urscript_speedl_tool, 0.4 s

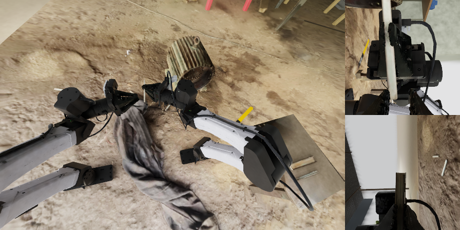R -76 411 324, -90 7 42, 5 100 -4, 8. L -107 399 261, 92 -1 38, -1 -100 -2, 21. Camera 651, 9 90 44, 99 -10 0

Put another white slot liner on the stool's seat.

speedl(in_tool([0.164, 0.064, -0.149, -0.63, 0.47, -0.01]), a=5) # right
rq_move(255) # right
speedl(in_tool([0.074, -0.092, -0.055, 0.39, 0.11, 0.31]), a=5) # left
rq_move(143) # left
